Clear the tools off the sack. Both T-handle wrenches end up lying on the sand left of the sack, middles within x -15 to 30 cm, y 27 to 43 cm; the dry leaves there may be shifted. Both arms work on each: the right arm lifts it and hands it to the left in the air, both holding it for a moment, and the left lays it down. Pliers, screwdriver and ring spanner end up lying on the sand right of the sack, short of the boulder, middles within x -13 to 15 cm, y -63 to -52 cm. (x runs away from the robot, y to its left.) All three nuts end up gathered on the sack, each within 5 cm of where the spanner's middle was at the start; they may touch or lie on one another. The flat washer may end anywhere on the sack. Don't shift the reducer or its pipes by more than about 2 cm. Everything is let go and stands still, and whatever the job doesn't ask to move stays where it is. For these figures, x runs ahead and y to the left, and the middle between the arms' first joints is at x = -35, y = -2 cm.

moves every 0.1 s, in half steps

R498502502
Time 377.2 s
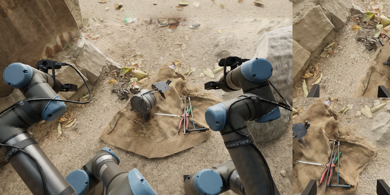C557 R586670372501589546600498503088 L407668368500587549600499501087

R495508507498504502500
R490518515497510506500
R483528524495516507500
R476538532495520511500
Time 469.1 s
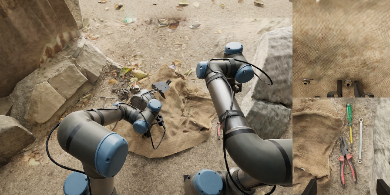C557 R616712389521597486592476470087 L495775354480597485537493408022

hold
L498502498
hold
hold
L500502500
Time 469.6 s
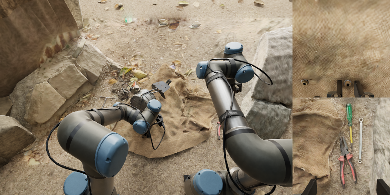C557 R616712389521597486592476470087 L495776353480597485537493408022

hold
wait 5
L500500500500500500478
L500500500500500500478
L500500500500500500479
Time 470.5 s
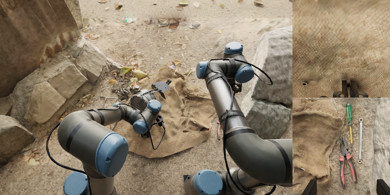C557 R616712389521597486592476470087 L495776353480597485537493408008

L500500500500500500492
L500500500500500500492
L500500500500500500492
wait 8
L506482505500502500492
L511462507500506500492
L524454515502520498492
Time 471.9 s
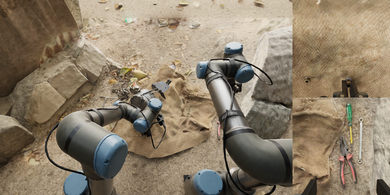C557 R616712389521597486592476470087 L496773354479597485535493407008

L530462518502532498492
L534470520502540498492
L534472518502540500492
L534474518502540500492
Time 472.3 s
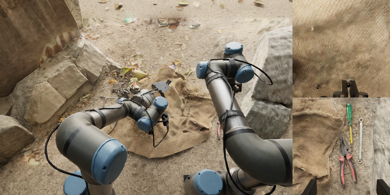C557 R616712389521597486592476470087 L501768357478597491515494401008

L534474518502540500492
L532476518502538498492
L532476516502538498492
L521484510500524498492
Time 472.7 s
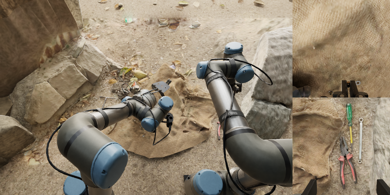C557 R616712389521597486592476470087 L507763360477597498488495401008

L511490505500512500492
hold
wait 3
L504500502
L507502509500508498492
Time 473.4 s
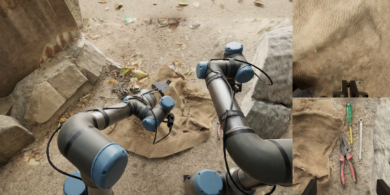C557 R616712389521597486592476470087 L508762361477597498485495401008

L514504518500518498492
L523506527500530496492
L532508534500538496492
L538510541499544494492
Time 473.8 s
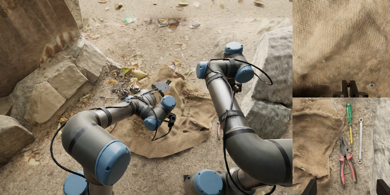C557 R616712389521597486592476470087 L513764366479598503466495406008

L543512545501550494492
L547512548501554494492
L549512550502558496492
L548512552502558498492
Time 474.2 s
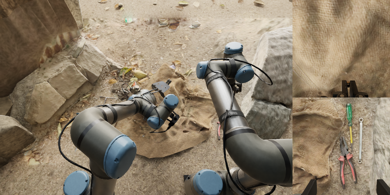C557 R616712389521597486592476470087 L520765374484598509440497420008

L549514550504560498492
L549512550504558498492
L547512546506558501492
L545510543506552501492
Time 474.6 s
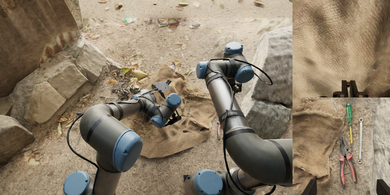C557 R616712389521597486592476470087 L530768384490598518412499452008

L540510537506548503492
L534508534506542503492
L529508527506536503492
L522506521504526500492
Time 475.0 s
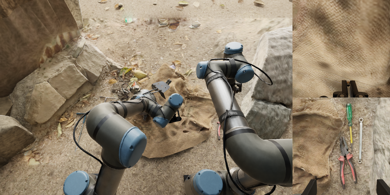C557 R616712389521597486592476470087 L536770390494597523403499476008

L515502512502516500492
L507500505502506500492
hold
hold
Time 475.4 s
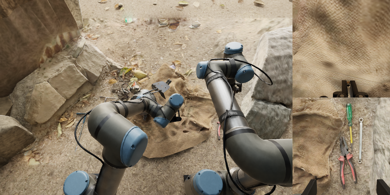C557 R616712389521597486592476470087 L537770391494597525402499481008

hold
hold
L500510502
L499518506498500500492
L497524508
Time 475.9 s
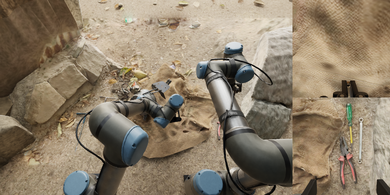C557 R616712389521597486592476470087 L537771391494597524402499481008

L497524508
L497520508
L497518506
L498514504
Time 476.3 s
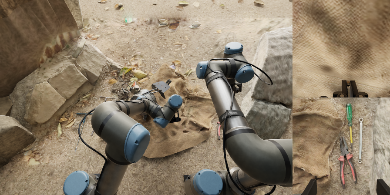C557 R616712389521597486592476470087 L537775392495597524402499481008

L498510504
L498506502500500500514
L498502502500500500513
L498502502500500500513
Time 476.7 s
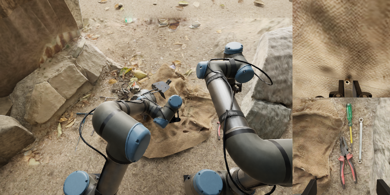C557 R616712389521597486592476470087 L537776393495597524402499481019

hold
hold
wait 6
L497476492500502500500
L492454483500504500500
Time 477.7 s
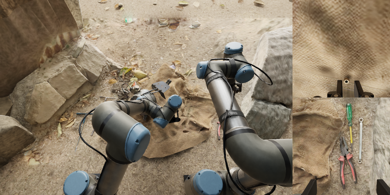C557 R616712389521597486592476470087 L536775392495597524402499481021

L462430461498516500500
L433426448496528500500
L412422440494534499500
L414422440496534500500
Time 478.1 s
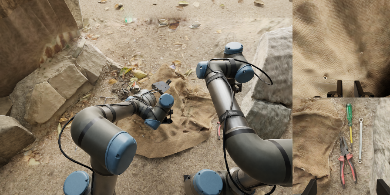C557 R616712389521597486592476470087 L524762383498598521400499498021

L414424440496534502500
L414424440496534502500
L446452464496522500500
L478478483498508498500
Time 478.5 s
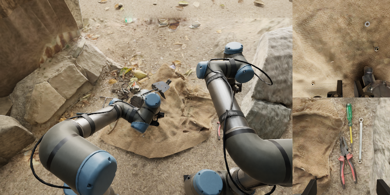C557 R616712389521597486592476470087 L512751374502598519401499515021

hold
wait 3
L494502501500502500500
L480514502500510498500
L458532499498518496500
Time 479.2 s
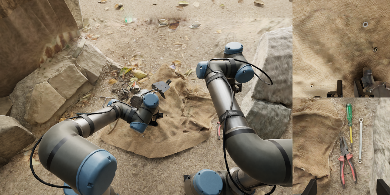C557 R616712389521597486592476470087 L510752374503598518401499517021

L440546495499526494500
L431550490499530492500
L429550486501532492500
L434546480503532490500
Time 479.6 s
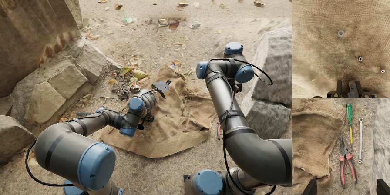C557 R616712389521597486592476470087 L497762372511598517407505537021

L442540479505530493500
L456528481507524493500
L473516489504516496500
L489506495502506498500
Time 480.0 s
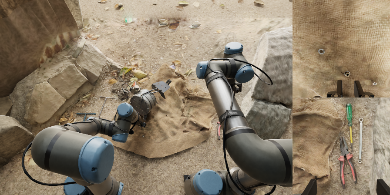C557 R616712389521597486592476470087 L490767369518597518413507549021

hold
hold
hold
hold
L504516504
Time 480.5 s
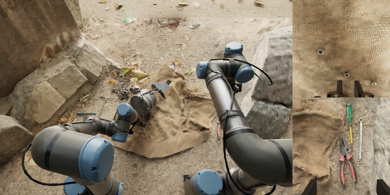C557 R616712389521597486592476470087 L489767369518597518413507549021

L509550511
L511564511
L507544505
L504514500
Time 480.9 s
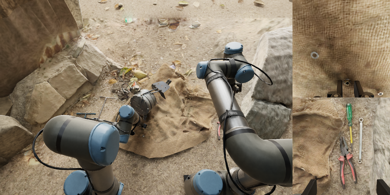C557 R616712389521597486592476470087 L491775371518597518413507549021

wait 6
L500502500
hold
hold
L500502500
hold
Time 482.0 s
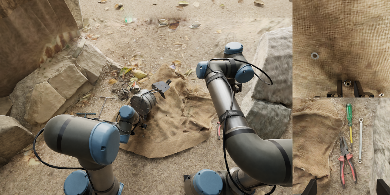C557 R616712389521597486592476470087 L491776370518597518413507549021

hold
hold
L500502500
hold
L500504500
